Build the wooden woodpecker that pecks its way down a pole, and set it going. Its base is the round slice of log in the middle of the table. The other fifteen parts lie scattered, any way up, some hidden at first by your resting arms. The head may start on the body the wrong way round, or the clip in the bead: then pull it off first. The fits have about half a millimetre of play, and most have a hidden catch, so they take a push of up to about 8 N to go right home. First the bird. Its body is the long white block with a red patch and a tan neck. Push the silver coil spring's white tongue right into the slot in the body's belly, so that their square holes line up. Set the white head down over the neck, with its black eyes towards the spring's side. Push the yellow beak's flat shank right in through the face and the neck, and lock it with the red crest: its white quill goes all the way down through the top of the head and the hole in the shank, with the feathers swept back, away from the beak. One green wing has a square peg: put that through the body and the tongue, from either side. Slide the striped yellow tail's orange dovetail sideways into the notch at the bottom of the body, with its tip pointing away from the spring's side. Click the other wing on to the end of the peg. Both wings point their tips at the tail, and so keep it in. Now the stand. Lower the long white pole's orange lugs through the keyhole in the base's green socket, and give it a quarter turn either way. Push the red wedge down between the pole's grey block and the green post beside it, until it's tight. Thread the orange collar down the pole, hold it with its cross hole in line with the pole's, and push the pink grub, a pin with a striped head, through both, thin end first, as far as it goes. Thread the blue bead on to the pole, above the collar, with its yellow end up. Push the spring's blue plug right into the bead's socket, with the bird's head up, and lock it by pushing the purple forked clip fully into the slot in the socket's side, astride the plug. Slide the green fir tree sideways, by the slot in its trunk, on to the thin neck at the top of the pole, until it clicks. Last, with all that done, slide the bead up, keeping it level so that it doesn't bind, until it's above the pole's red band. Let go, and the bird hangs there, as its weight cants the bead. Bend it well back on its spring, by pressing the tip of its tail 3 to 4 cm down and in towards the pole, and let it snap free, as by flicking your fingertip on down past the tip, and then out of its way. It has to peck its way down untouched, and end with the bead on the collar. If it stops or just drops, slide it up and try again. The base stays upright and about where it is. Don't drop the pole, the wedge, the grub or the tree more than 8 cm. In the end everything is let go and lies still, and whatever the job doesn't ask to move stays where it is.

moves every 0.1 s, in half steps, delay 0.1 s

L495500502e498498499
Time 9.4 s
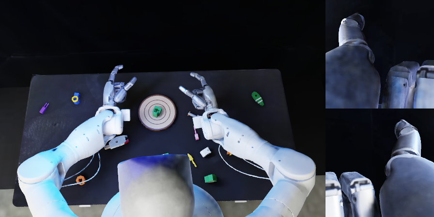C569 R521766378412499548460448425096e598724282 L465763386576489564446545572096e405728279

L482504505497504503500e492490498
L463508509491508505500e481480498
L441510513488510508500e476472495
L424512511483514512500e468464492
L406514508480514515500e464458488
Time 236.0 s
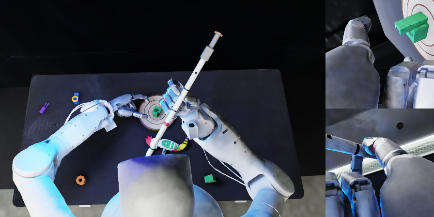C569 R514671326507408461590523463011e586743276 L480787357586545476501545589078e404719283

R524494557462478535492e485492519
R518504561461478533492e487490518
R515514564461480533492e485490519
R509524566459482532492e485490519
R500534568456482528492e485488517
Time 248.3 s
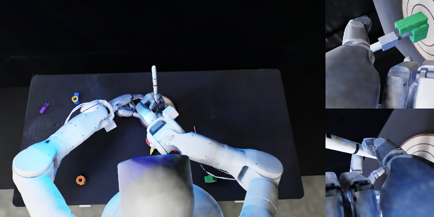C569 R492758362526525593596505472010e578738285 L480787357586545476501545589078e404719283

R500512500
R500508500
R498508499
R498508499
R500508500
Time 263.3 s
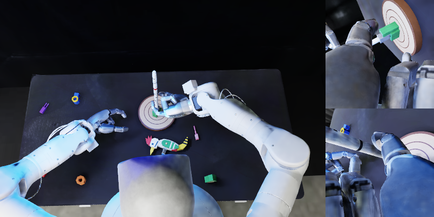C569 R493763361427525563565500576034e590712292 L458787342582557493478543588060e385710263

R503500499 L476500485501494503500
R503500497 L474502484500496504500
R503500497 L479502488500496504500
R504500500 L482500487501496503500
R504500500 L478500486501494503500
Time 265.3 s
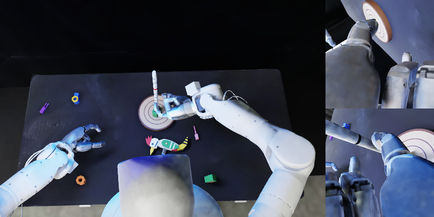C569 R496762359427525563566500576034e593710291 L434786326574566509457537582060e376702241

R503500497 L479500484501496503500
R503500497 L476502485500494504500
R503500497 L477500483500494504500
R503500497 L477500483
R503500497 L476500485501496503500
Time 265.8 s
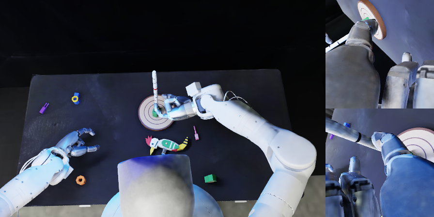C569 R497762358427525563565500576034e594710291 L428786322572568512453535581060e375700236

L477500483500494504500
R503500499 L482500487
R503500499 L482500487501496503500
R503500497 L479500484501496503500
R503500497 L476500485500494504500
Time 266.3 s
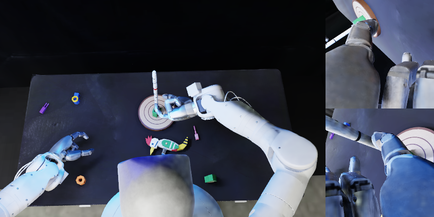C569 R497762358427525563565500576034e594710291 L423786318569570516448534579060e375697231

R503500499 L476500485500494504500
R503498497 L477500483500494504500
R503498497 L477500483
R504500500 L476502485501496503500
R503500499 L483500488501496503500
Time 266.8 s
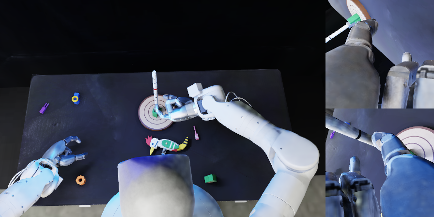C569 R498761357427525563565500576034e595709290 L417786314566573519443531576060e375695225

R503500497 L483500488501496503500
R503502497 L478500486500494504500
R503502497 L477500483500494504500
L477500483500494504500
R503500497 L477500483500494504500
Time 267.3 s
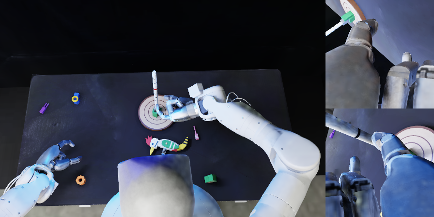C569 R498761357427525563565500576034e596709290 L411786311563575523439529573060e376693221

R503500497 L477502483500494504500
R503502497 L477502483
L482500487499496502500
R502500496 L482500487501494503500
R502502496 L478500486500494504500
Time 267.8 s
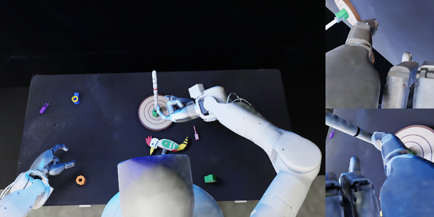C569 R499761356427525563565500576034e596709289 L405786307559576526434527570060e376691217

R503502497 L479500484500494504500
R503502497 L476502485500494504500
R503502497 L477502483500494504500
R502502496 L477500483500494504500
R502502496 L477500483500494504500
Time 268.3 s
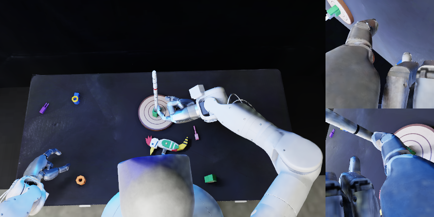C569 R499761356427525563565500576034e597709289 L399786302554579529429524566060e377689213

R503502497e502490501 L483500488
R503502499e501490503 L483502488501496503500
R501500498 L478502486502494505500
R502502496 L476502485502492505500
R503502497 L479502484500492504500
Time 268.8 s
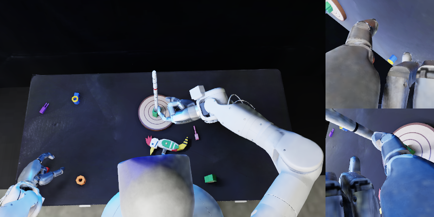C569 R500762355427525563565500576034e597708289 L394786299550580533425520563060e378687210

R502502496 L479502484500492504500
R502502496 L477502483500494504500
R503502497 L477502483500494504500e501486503
L483502488500494504500e499486506
R502502496 L483504488500494504500
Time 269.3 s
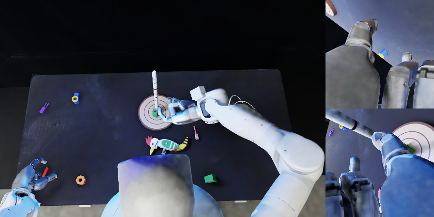C569 R500762354427525563565500576034e598708288 L388787294544582537420517558060e379684209

R502502496 L480504486501490507500
R502502496 L477504483501490507500
R503502495 L479504484501490507500
R504504495 L478504486501490507500
R503504497 L480506486500492504500
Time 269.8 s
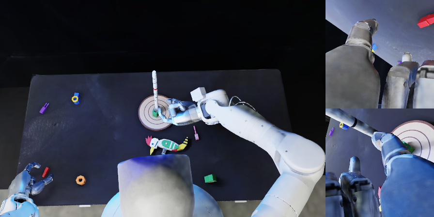C569 R501762354427525563565500576034e598708288 L382788291535584541414511551060e380683208

L489504491
R502502496 L492504494500492504500e497496512
R503502495 L488508492500488509500e495498515
R504502495 L489510491501490507500
R503504497 L491508491501490507500
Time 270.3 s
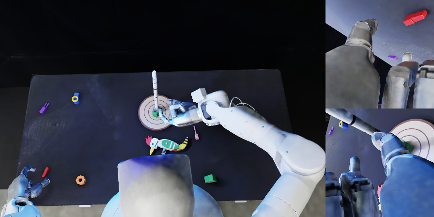C569 R501763353427525563565500576034e599708287 L379789288527585544410506544060e379683210

R502504496 L493508492501490507500
R502502496 L495506496500494504500
L496508498
R501502498 L498510499
R502502496 L501510498500498500500
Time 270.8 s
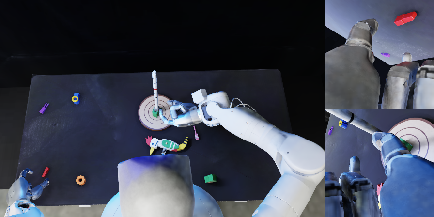C569 R502763352427525563565500576034e599708287 L377791287521586546408502538060e378684211

R502502496 L500508500
L500508500
R501500498 L500508500501498503500e501512494
R503500499 L500506500e500514491
L499504502
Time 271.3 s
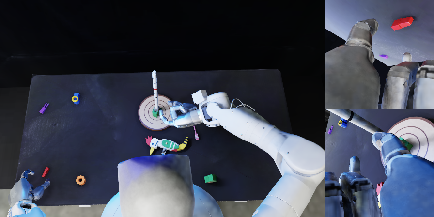C569 R502764352427525563565500576034e600708287 L377793287520586546407501537060e378686212

R501500498 L500506500
L500508500
R503502499 L500508500500498500500
L500506500
R501500498 L500508500
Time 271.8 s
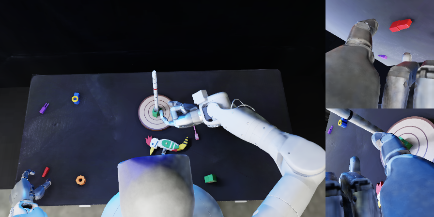C569 R502764352427525563565500576034e600708287 L377795287519586547407501536060e378688213

L500508500e501512494
R501500498 L500504500e501512487
hold
hold
hold
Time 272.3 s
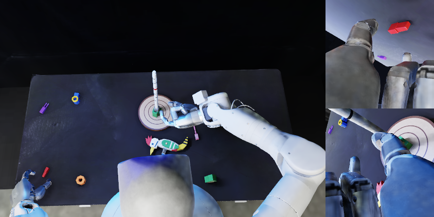C569 R502764351427525563565500576034e600708286 L377796287519586547407501536060e378690212

hold
L498508508499498502463
L496516514499500502463
L500516515502502501490
L498512514
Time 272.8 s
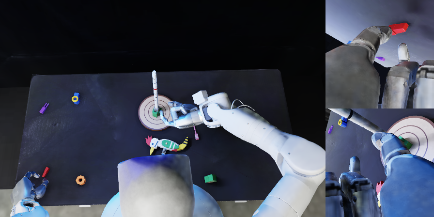C569 R502764351427525563565500576034e600708286 L376798288518587547407500536020e377691215

L499508511
L500508509e501512498
L498510510e501514498
L497508512
L499508511501502498500
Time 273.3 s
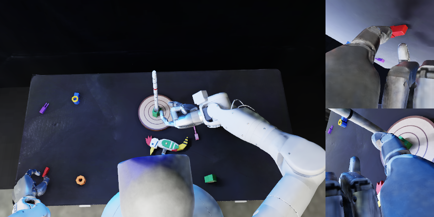C569 R502764351427525563565500576034e600708286 L375801291518586547407500536021e376694217

L500506509
L499506506
L499506506
L499506506
L499504506
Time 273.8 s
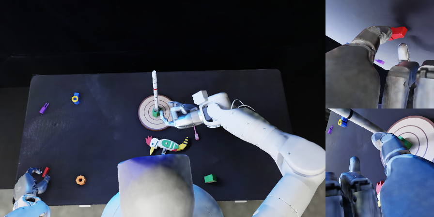C569 R502764351427525563565500576034e600708286 L375803293519586547407500537021e376696220

L500504504e501508494
L501506503e501510494
L500504504
L501504503
L501506503
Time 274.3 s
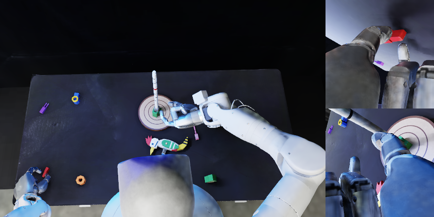C569 R502764351427525563565500576034e600708286 L375805294519586547407500537021e376697220

L501506503
L503506503
L501506503
L501506503e501508498
L501504503e502508496
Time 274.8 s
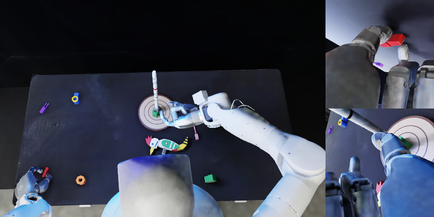C569 R502764351427525563565500576035e600708286 L375806294519586547407500537021e375698223

L500500500
L500500500500500500500
L500494496
L501490498
Le502500492
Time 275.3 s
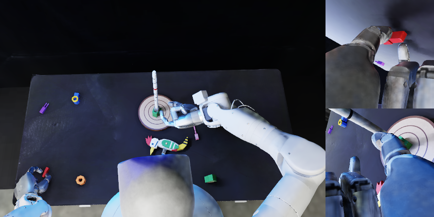C569 R502764351427525563565500576035e600708286 L375805294518586548407499537021e376698221

hold
L500500500500500500478
L500500500500500500478
hold
hold
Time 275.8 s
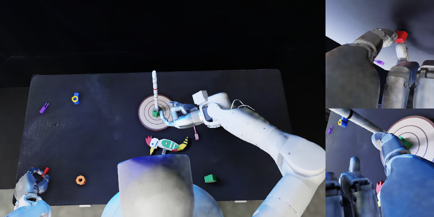C569 R502764351427525563565500576035e600708286 L375805294518586548407499537007e376698219

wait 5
L500488500
L500476500
L498474499
L498474499
L498472499
L498484499e508500473
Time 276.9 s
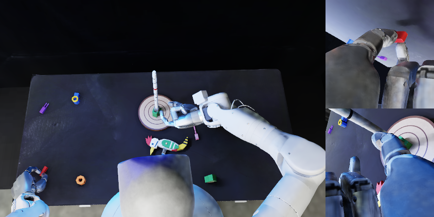C569 R502764351427525563565500576035e600708286 L375798294518586548407499537007e377696213

Le504504486
hold
hold
hold
hold
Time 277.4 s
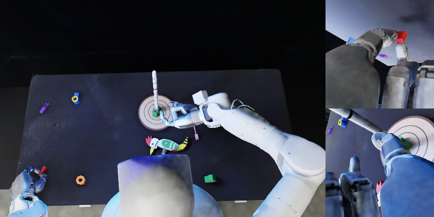C569 R502764351427525563565500576035e600708286 L375797294518586548407499537007e378696209

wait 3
R498510495511494490500 L500488500
R496520489522486481500 L500476500
R494518489524482480500 L499480497501500498496
R493516490524482480500 L499486497501502494496
R493516490524482480500 L502490501502504492496
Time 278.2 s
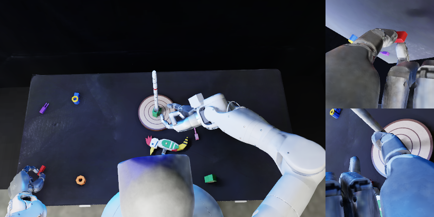C569 R502768349424526560556480580035e599707287 L375793294520585548407501537007e379694206

R495516491526482481500 L502492501502504492496
R496514494526482481500 L504492502502502492496
R495512496526482481500e488476512 L505492503502502492496e497488505
R495510496525482483500e487472514 L508492502502504492496e496484509
R497508497525482483500 L509494500502504492496
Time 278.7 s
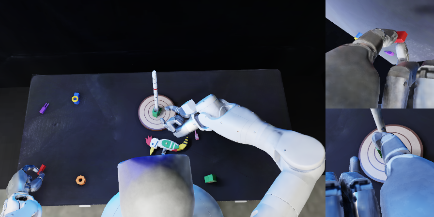C569 R501772347419526552536451580035e597703290 L376791294528583549409507540007e380693204

R496508498527482484500 L508494502502504492496
R496508498527482484500 L510492502502504492496
R495506497527482484500 L510492502503504493496
R494502499527480484500 L512494503503504493496e497488512
R496502500527480484500e486474511 L514494502502502492496e495486515
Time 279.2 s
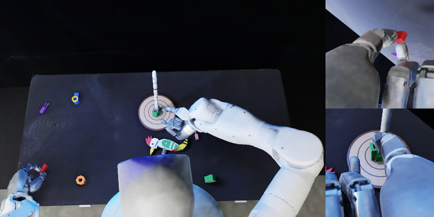C569 R500774347415527545513428568035e595699292 L379789295536579549411513543007e381692203

R496500500527480484500e484474510 L516494503502504492496
R493498501527480484500 L516494503502504492496
R493498501526480486500 L516494503502504492496
R491496500528480487500 L516494503502504490496
R491496500528480487500 L518494504502502490496e497490512
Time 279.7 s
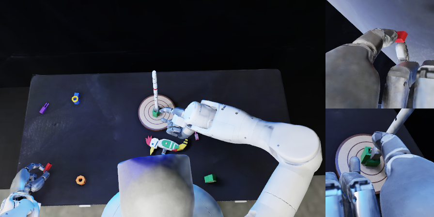C569 R498774347411530535490412547035e591694294 L383788295544575549414520547007e380690204

R491494500526480486500 L518494504502502492496e495488515
R490492502526480486500 L521496503502504492496
R488492501527478488500 L522494504502504492496
R489492499527478488500 L522494506502504492496
R487490499526480488500 L522494506502504492496
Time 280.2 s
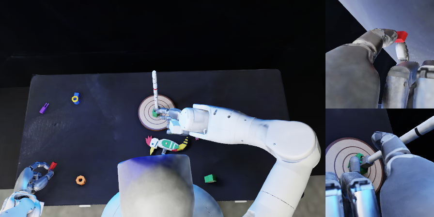C569 R496772347409533525471406519035e588689296 L389786296551571549417526549007e380689206

R486488498526478488500 L524496505502504492496
R486488498528478487500 L524496505502504492496e496494514
R485488500527478488500 L526494505502504490496e495494515
R486488498527478488500 L526496505502504490496
R485488495527478488500 L526496505502504492496
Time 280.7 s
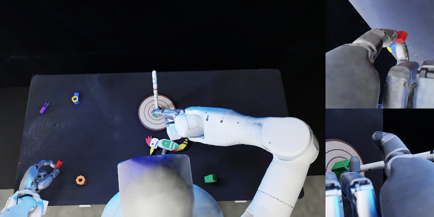C569 R492769346409539516459409488035e584684297 L395785298558565548421532552007e379689208

R485488495526478488500 L526496505502504492496
R483486494526476488500 L526494505502504492496
R483486494527476488500 L528494506502504492496
R481486493527478490500 L526496505502502492496
R481486493527478490500 L527496504502502492496
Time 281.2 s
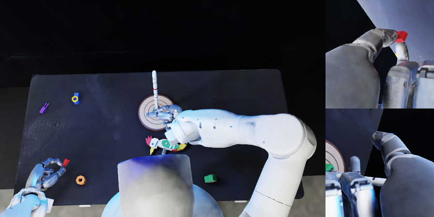C569 R487766345411546507456421456035e578678298 L402783299565560547425537555007e378689209

R482486492527476488500e469468501 L526496505503504493496e494498517
R481486489526476488500e467468500 L528496506503504493496e495498520
R479486488526476488500 L529496504502504492496
R481486489527476490500 L526496505502504492496
R482486487527476490500 L526496505502504492496
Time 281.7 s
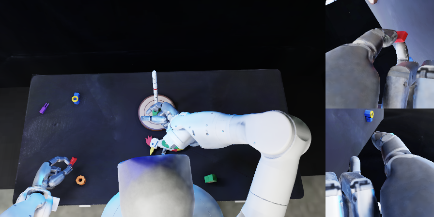C569 R482762342416554499462440429035e571672298 L409782301570554546430541558007e378690212

R483488485526476488500 L528496506502504492496
R481488485525476489500 L528496506502502492496
R481488485527476490500 L526496505502502492496
R481490485527476490500 L526496505501504494496
R482490483525476489500 L529496504501504494496
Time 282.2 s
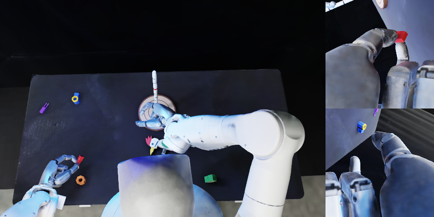C569 R477759338423563495476463410035e564666297 L416781302575548545435545561007e377691215

R484490482525476489500 L526496505502502492496
R484492482527474490500 L526496505503502493496
R482492481527474490500 L528496506503504493496
R482492481525476489500 L528496506502504492496
R485494480526476488500 L527496504501504494496
